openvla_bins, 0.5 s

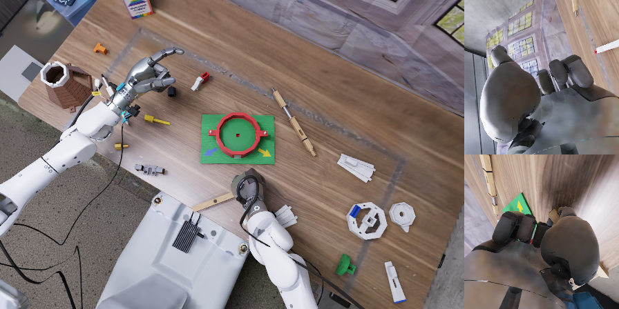R 57 109 941, 34 9 94, 33 92 -21, 21, tips -34 -151 235, -34 -182 238, -13 -152 139, 9 -147 136, 26 -157 126. L -150 -232 809, 98 2 -21, 14 -83 54, 95, tips -47 106 241, -49 218 239, -12 144 142, 9 141 144, 23 151 131. Camera 956, 0 -23 -97

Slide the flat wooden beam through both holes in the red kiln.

138 123 107 128 128 131 0 128 128 128 128 128 128 128 128 128 128 128 128 128 128 128 146 140 144 140 102 135 252 128 128 128 128 128 128 128 128 128 128 128 128 128 128 128
